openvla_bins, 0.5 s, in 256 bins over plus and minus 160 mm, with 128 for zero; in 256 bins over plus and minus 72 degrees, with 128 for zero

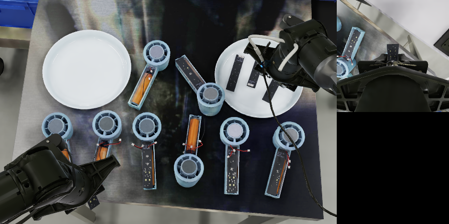R 230 -77 891, 4 18 98, -85 -51 13, 35. L -149 145 756, 9 27 96, -83 55 -8, 19. Camera 859, 1 -35 -94

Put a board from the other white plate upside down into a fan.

130 127 129 128 129 126 107 101 119 146 156 115 161 44
